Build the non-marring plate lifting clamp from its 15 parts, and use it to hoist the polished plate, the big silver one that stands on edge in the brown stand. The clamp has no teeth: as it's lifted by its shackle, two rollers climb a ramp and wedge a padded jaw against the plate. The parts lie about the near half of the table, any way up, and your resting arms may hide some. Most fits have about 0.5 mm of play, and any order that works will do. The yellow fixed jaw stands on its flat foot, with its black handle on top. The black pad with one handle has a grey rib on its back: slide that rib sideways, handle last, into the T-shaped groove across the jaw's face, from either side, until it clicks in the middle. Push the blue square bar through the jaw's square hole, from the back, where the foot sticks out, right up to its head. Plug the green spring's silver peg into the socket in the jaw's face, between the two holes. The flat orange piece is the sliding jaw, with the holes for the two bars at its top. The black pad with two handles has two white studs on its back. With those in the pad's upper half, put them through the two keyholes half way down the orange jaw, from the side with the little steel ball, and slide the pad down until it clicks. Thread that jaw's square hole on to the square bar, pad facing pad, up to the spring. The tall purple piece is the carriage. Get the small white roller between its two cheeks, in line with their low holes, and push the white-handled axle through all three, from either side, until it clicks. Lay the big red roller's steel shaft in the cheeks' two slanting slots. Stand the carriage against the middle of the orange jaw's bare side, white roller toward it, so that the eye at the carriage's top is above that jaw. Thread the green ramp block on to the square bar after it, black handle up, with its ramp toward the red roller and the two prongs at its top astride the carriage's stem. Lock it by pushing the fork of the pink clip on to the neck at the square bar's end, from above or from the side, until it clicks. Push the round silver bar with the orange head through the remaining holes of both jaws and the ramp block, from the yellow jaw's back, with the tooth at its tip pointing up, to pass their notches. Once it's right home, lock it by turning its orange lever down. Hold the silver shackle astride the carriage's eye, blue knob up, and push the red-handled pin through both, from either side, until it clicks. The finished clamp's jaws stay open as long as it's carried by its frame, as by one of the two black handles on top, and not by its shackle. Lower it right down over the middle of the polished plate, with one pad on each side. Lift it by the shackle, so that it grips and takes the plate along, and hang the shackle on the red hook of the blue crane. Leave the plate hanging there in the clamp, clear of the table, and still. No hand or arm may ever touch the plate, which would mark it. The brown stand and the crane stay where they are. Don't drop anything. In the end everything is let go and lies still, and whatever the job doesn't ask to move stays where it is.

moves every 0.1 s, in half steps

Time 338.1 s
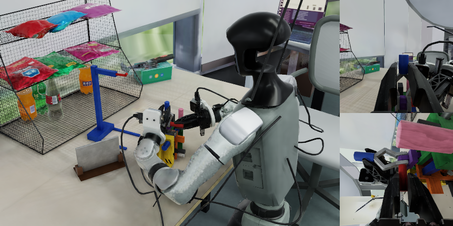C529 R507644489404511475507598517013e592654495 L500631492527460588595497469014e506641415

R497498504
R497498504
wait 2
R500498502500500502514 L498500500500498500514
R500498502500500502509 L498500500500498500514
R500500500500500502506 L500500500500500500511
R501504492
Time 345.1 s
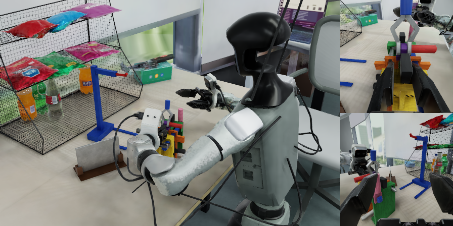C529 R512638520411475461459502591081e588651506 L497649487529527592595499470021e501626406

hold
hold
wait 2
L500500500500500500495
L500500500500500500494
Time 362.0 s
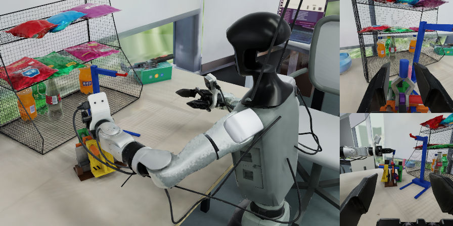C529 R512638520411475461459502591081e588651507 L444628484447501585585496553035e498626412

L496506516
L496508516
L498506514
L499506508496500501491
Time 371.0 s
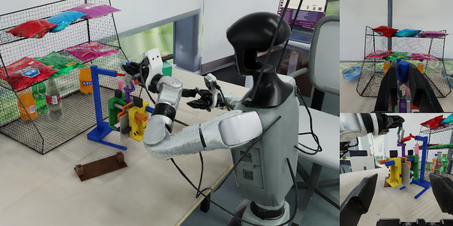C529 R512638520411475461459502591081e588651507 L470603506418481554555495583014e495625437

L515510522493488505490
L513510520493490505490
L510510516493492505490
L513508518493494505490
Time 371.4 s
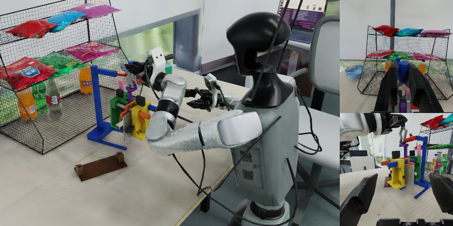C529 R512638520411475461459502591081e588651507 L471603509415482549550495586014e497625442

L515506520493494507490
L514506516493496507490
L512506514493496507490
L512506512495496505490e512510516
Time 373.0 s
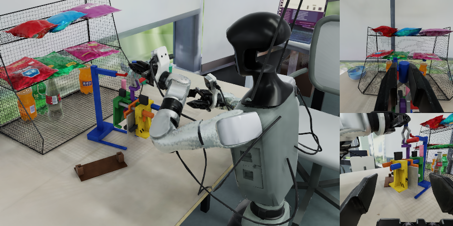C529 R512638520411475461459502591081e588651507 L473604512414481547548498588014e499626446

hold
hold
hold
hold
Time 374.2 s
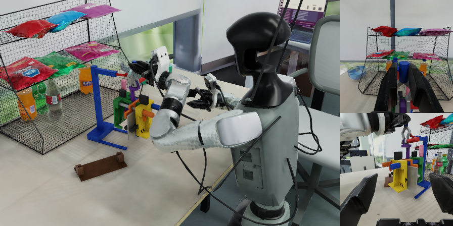C529 R512638520411475461459502591081e588651507 L473604512414481547548498588014e499626446

hold
hold
hold
hold
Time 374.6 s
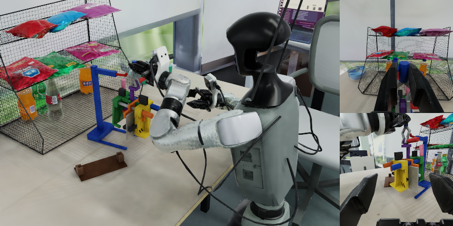C529 R512638520411475461459502591081e588651507 L473604512414481547548498588014e499626446

hold
hold
hold
hold
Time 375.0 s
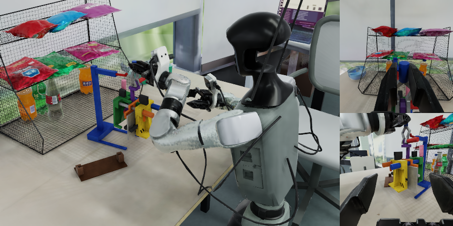C529 R512638520411475461459502591081e588651507 L473604512414481547548498588014e499626446

hold
hold
hold
hold
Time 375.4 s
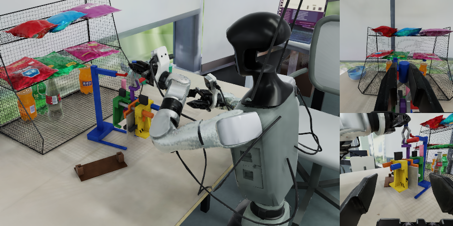C529 R512638520411475461459502591081e588651507 L473604512414481547548498588014e499626446

hold
hold
hold
hold
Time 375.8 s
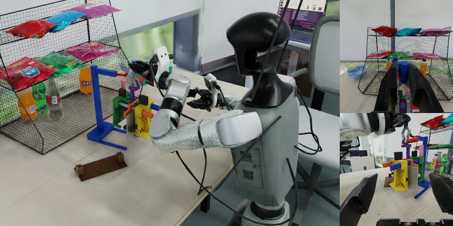C529 R512638520411475461459502591081e588651507 L473604512414481547548498588014e499626446

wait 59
L498502500
L496502501
L491502503500498502490
L490502502
L489500504502496502490
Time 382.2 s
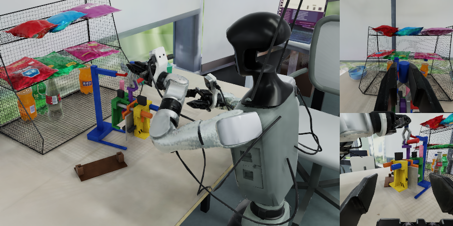C529 R512638520411475461459502591081e588651507 L471605512413481545547498589014e499626446

L491500509
L491498509502496500490
L489498508
L489498508500496502490
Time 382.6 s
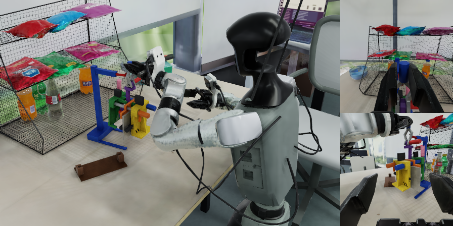C529 R512638520411475461459502591081e588651507 L469605513412481543545498590014e499625448

L489498506
L489496506502496502490
L489498508
L491496509502498500490
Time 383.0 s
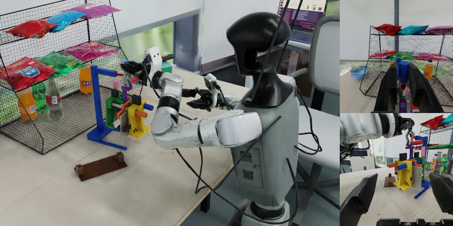C529 R512638520411475461459502591081e588651507 L467605514411481542542499591014e500625449

L491496507502496500490
L489494506
L489496506
L491496507502498502490
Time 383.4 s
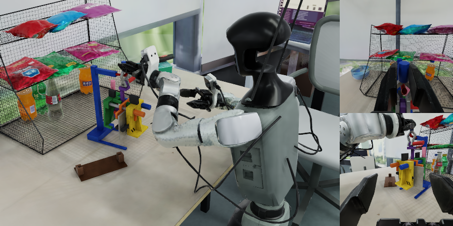C529 R512638520411475461459502591081e588651507 L464606515410482540541498591014e501624450

L495498507
L497498508502498502490
L497498506
L499502504502498502490
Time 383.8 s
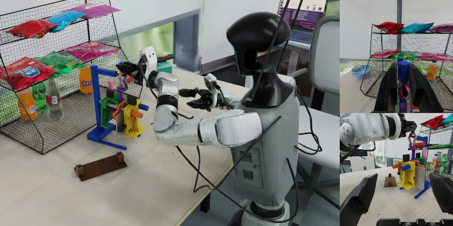C529 R512638520411475461459502591081e588651507 L463607516409482538539498592014e501624451

L502502502
L506506503
L506510503502500502490
L505510505
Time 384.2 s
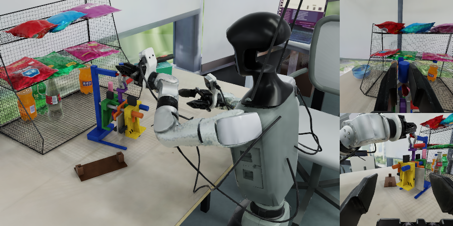C529 R512638520411475461459502591081e588651507 L463608516409482537538498592014e501625451

L505508505
L506506503
L506506503
L506506503
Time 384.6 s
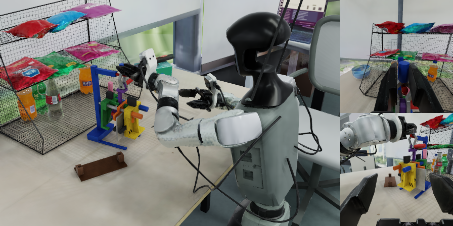C529 R512638520411475461459502591081e588651507 L463608516409481537538497592014e502625452

L504506503
L504506503
L504506503
L504506503
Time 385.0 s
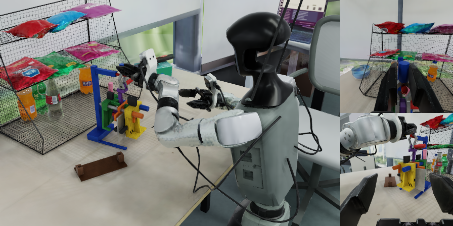C529 R512638520411475461459502591081e588651507 L463608516409480537538497592014e502626452

L504506503
L504506503
L502504502
L502504502
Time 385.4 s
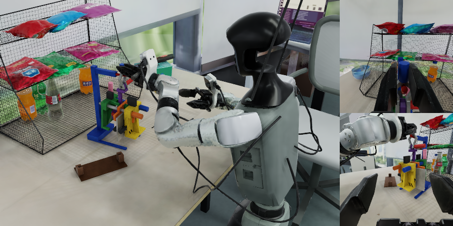C529 R512638520411475461459502591081e588651507 L463608516409480537538497592014e502626452

L502504502
L502504502
L502504502
L502504502
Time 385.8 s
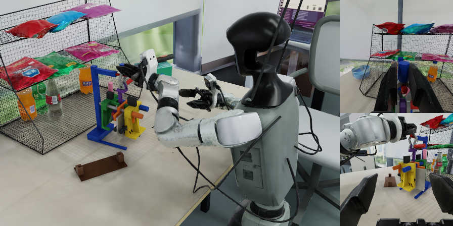C529 R512638520411475461459502591081e588651507 L463608516409480537538497592014e502626452

L500504502
hold
hold
hold
hold
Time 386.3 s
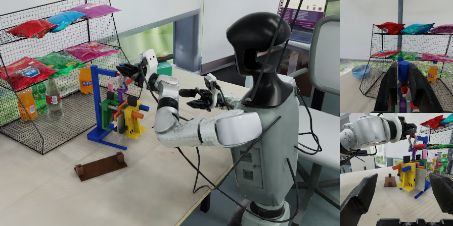C529 R512638520411475461459502591081e588651507 L463608516409480537538497592014e502626452

hold
hold
hold
hold
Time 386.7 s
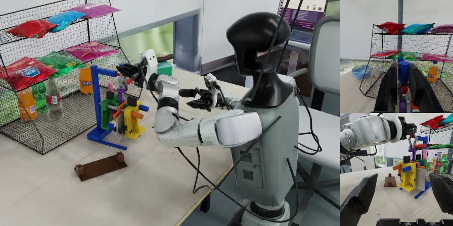C529 R512638520411475461459502591081e588651507 L463608516409480537538497593014e502626452

hold
hold
hold
hold
hold
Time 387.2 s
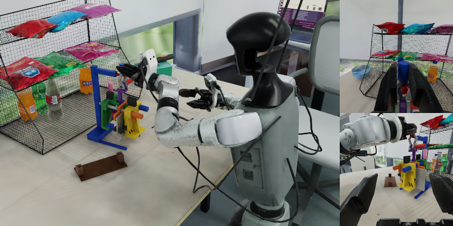C529 R512638520411475461459502591081e588651507 L463608516409480537538497592014e502626452

hold
hold
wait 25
L500500500500500500507
hold
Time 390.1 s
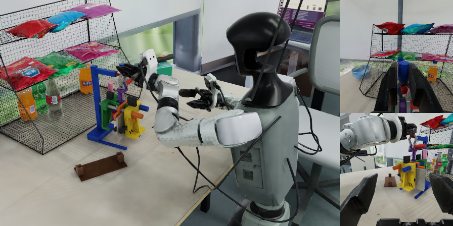C529 R512638520411475461459502591081e588651507 L463608516409480537538497592014e502626452

hold
hold
hold
L500500500500500500514
L500498500
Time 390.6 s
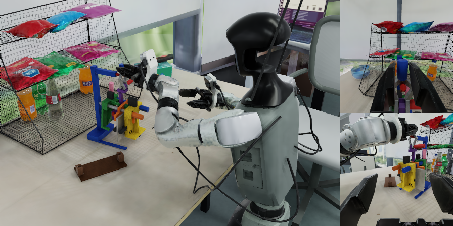C529 R512638520411475461459502591081e588651507 L463609517410481538539498592022e502626452

L501494496
L499488494504496503493
L499490496502498502492
L499490496502498502495
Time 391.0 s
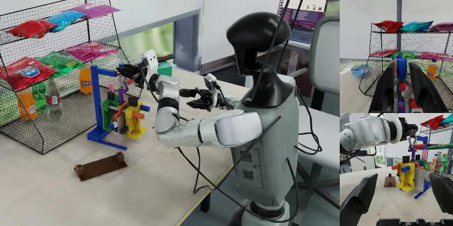C529 R512638520411475461459502591081e588651507 L464609517409481538539498592020e502626452

L498494498
L500496498
hold
L498498500500500500521
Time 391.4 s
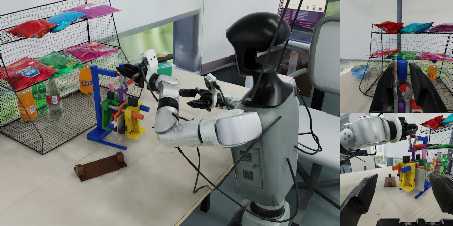C529 R512638520411475461459502591081e588651507 L464608516409480537539498592024e502626452

L500498500500500500521
L500500500500500500511
hold
hold
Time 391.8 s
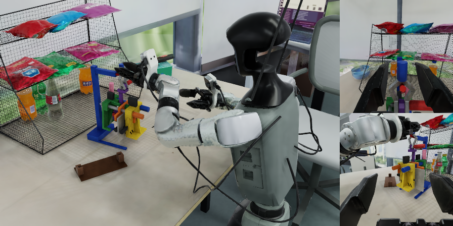C529 R512638520411475461459502591081e588651507 L464608516409480537539498592039e502626452

hold
L520500491500500500505
L539500482500500500505
L559500470498510500500
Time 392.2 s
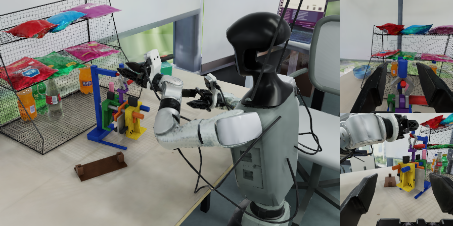C529 R512638520411475461459502591081e588651507 L467608514410479537539498592043e501627450

L562500465498518500500
L545500470498516500500
L538500475500520498500
L530504474500522498500e494522457
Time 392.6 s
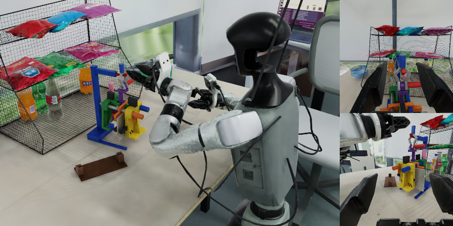C529 R512638520411475461459502591081e588651507 L475608508414479546548498588044e499629443

L527504470500524498500e495522451
L524498475502522498500
L514492486502514500500
L510498489500512498500
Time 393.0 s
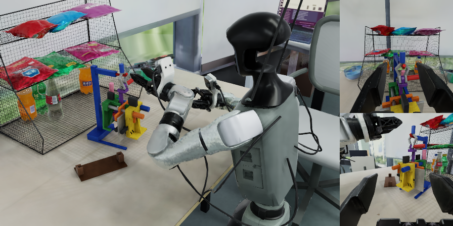C529 R512638520411475461459502591081e588651507 L478608504419479556557498582044e498631435

L504502486500510498500
L503504482500510498500
L504502484500510498500
L504502484502510498500
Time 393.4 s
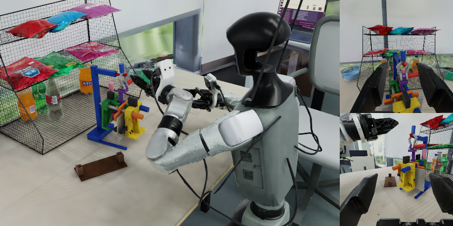C529 R512638520411475461459502591081e588651507 L478608501423479560562499579044e497631431

L504502484502512498500
L503502490502508498500
L501498496
L500500500
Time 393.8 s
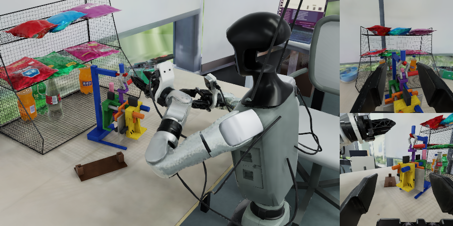C529 R512638520411475461459502591081e588651507 L479608500425479563565499576044e497631428

hold
hold
hold
hold
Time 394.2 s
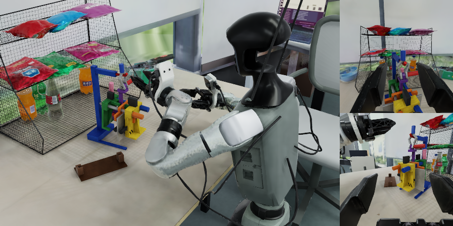C529 R512638520411475461459502591081e588651507 L479608500425479563565498576044e497631428

hold
hold
hold
hold
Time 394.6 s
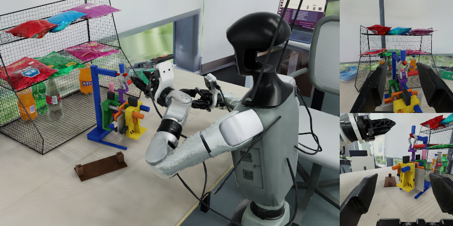C529 R512638520411475461459502591081e588651507 L479608500425479563565498576044e497631428

hold
hold
hold
hold
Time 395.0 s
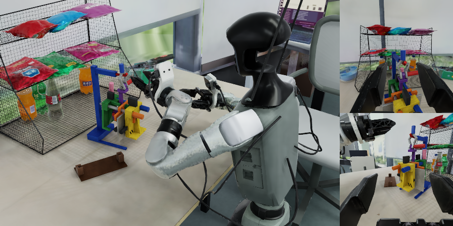C529 R512638520411475461459502591081e588651507 L479608500425479563565498576044e497631428

hold
hold
hold
hold
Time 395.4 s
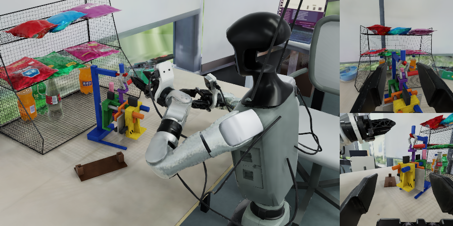C529 R512638520411475461459502591081e588651507 L479608500425479563565498576044e497631428

hold
hold
hold
hold
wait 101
done
